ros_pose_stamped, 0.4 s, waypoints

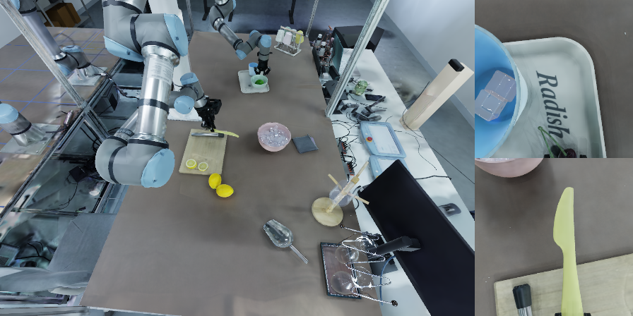R 233 -352 168, 27 -4 -96, -18 -98 -1, 21. L 519 388 22, -1 10 -99, 100 7 0, 29. Camera 418 -1145 1008, -3 58 -81, 100 7 1
right_pose: {position: {x: 0.2331, y: -0.3519, z: 0.1679}, orientation: {x: 0.986, y: -0.092, z: 0.138, w: 0.009}}
right_gripper: {position: 0.0209}
left_pose: {position: {x: 0.5190, y: 0.3883, z: 0.0219}, orientation: {x: -0.682, y: -0.729, z: -0.034, w: 0.038}}
left_gripper: {position: 0.0289}

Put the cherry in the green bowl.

right_pose: {position: {x: 0.2329, y: -0.3519, z: 0.1678}, orientation: {x: 0.986, y: -0.092, z: 0.138, w: 0.009}}
right_gripper: {position: 0.0000}
left_pose: {position: {x: 0.5094, y: 0.3887, z: 0.0210}, orientation: {x: -0.682, y: -0.729, z: -0.034, w: 0.039}}
left_gripper: {position: 0.0288}
